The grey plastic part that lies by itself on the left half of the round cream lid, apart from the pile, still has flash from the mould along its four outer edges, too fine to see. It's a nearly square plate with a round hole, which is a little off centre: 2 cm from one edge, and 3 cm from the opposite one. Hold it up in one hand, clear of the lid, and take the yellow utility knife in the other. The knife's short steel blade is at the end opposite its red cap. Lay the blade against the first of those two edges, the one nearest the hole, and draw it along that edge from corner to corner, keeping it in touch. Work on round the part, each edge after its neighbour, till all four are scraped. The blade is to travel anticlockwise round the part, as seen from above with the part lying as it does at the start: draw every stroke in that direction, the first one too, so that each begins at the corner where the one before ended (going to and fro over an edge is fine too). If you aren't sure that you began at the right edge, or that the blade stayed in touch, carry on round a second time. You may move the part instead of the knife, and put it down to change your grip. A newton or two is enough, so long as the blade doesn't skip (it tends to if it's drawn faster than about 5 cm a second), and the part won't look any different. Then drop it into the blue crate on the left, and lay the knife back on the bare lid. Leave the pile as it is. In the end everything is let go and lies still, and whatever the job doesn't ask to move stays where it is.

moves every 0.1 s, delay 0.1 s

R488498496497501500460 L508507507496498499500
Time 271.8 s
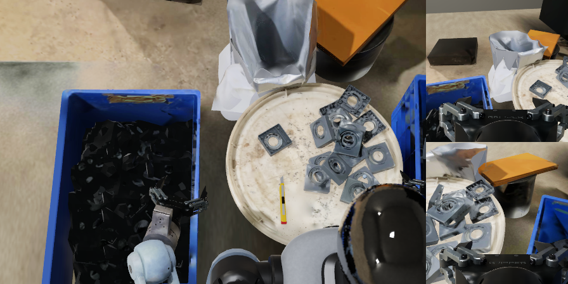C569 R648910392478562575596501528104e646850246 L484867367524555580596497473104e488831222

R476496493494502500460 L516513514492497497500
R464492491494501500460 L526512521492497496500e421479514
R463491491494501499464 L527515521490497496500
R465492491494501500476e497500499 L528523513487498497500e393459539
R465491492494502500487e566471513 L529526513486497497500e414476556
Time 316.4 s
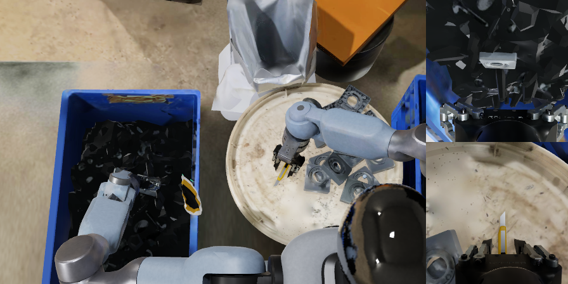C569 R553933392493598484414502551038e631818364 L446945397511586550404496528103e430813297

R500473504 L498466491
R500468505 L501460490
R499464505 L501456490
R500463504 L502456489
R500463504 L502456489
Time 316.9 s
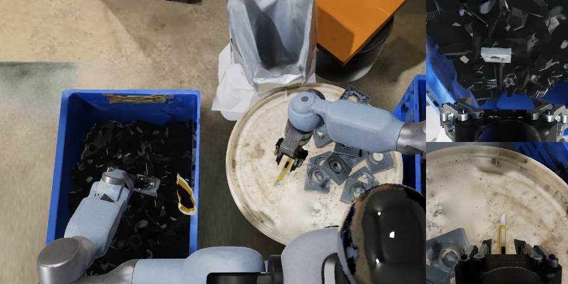C569 R554920393493598484414503551038e635813366 L444928392510586550404496527103e426799293

R500463504 L502456489
R499477503 L503473494
R499491503 L503491498
L504500499
L502499500
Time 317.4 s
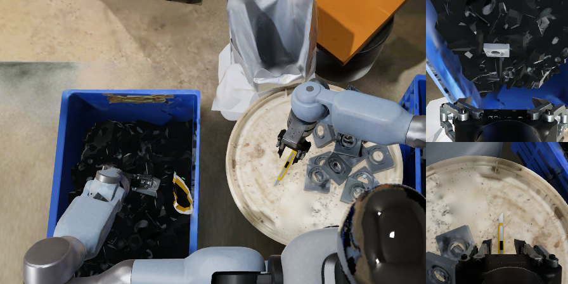C569 R554909394493598484414502551038e638808367 L443915389511586550404496528103e423784290

L502499500
hold
hold
hold
hold
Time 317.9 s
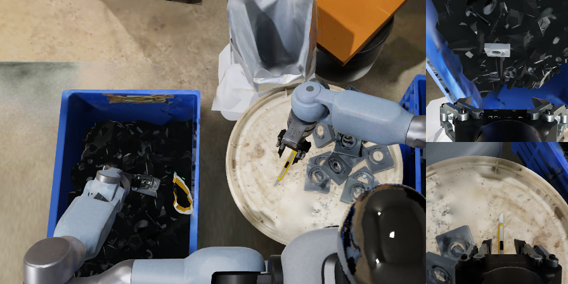C569 R554909394493598484414502551038e638808367 L444915389511586550404496528103e423784290

hold
hold
hold
hold
hold
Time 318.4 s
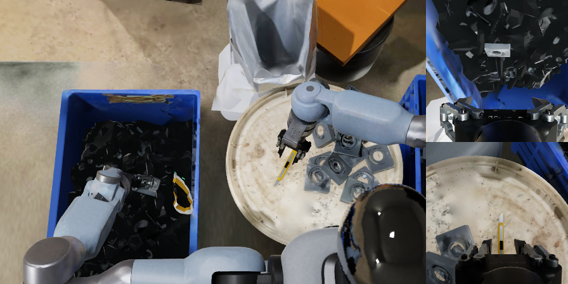C569 R554909394493598484414502551038e638808367 L444915389511586550404496528103e423784290

hold
hold
hold
hold
hold
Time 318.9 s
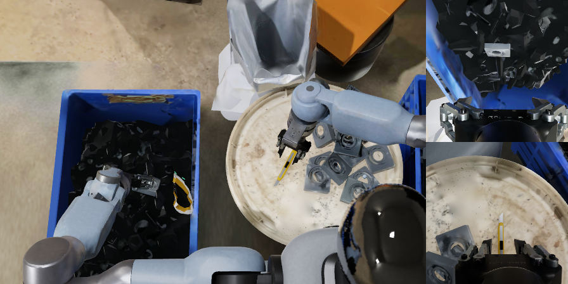C569 R554909394493598484414502551038e638807367 L444915389511586550404496528103e423784290

done
